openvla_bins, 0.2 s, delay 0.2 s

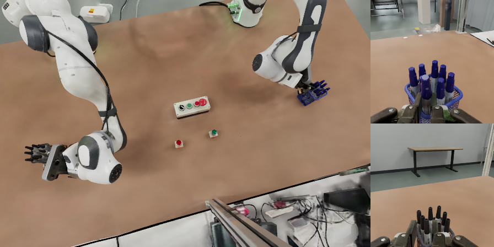R -568 140 753, -95 -10 31, 18 -96 22, 25. L 617 -183 917, 90 22 37, -12 95 -28, 15. Camera 951, 0 -27 -96

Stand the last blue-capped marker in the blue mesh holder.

128 128 128 128 128 128 73 128 128 128 128 128 128 73
